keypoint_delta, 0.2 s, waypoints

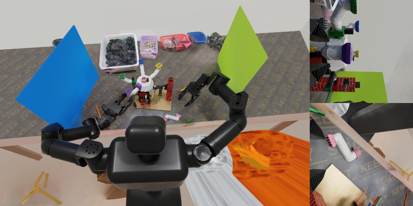R 182 1056 598, -55 75 -36, -62 -9 78, 53. L -185 990 610, 65 -12 75, 75 -1 -66, 40. Camera 1178, -1 87 49, 100 1 0

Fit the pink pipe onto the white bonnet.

R485516497535507491513510483 L500500500503500497497500503
